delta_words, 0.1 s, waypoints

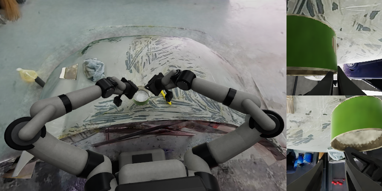R 43 676 384, -55 76 35, -56 -2 -83, 32. L -27 715 389, 45 77 46, -71 0 70, 5. Base. Camera 1797, 2 90 43, 100 -3 0

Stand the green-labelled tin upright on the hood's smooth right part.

R left 6 down 7 away 5 tipright 1 open 1 L right 0 tipaway 0 close 5 B499500500
